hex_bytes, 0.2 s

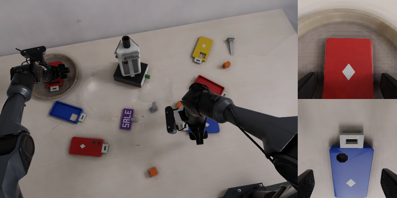R 156 715 202, 19 98 0, -7 2 100, 79. L -380 746 417, -9 87 49, 98 0 19, 80. Camera 764, 0 92 38, 100 0 0

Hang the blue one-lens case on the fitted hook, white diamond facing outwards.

8047F38907FA8057FF3237E7802780800800800337
